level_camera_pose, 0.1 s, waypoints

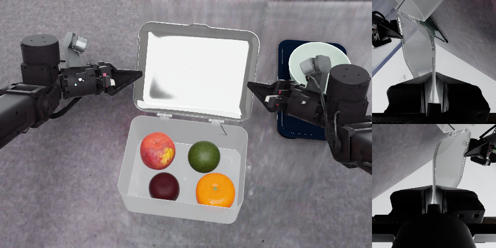R 126 714 493, -79 25 56, -55 -68 -48, 5. L -101 716 522, 91 25 33, -41 69 59, 5. Camera 858, 0 87 50, 100 1 0
R531679373421525556445432452005 L475679380591525533459569559005

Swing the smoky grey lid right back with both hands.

R533688377425540553453411501001 L476689384586540532455589510003
